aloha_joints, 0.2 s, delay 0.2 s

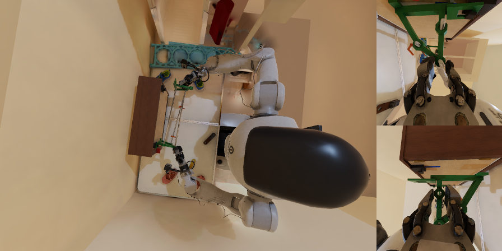R joints -104 -31 84 -83 62 -30 43, 410 -355 227, 78 62 1, -1 3 -100, 26. L joints 92 -72 -79 -99 -18 -2 -49, 386 59 243, 49 -87 -3, 8 1 100, 25. Camera 323 -55 1189, 1 -4 -100, -99 -12 0
[1.600, -1.262, -1.381, -1.727, -0.318, -0.042, -0.851, 0.21, -1.811, -0.535, 1.466, -1.447, 1.078, -0.531, 0.752, 0.22]

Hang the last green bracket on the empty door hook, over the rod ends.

[1.600, -1.262, -1.381, -1.727, -0.318, -0.042, -0.851, 0.10, -1.752, -0.553, 1.440, -1.428, 1.063, -0.505, 0.749, 0.04]
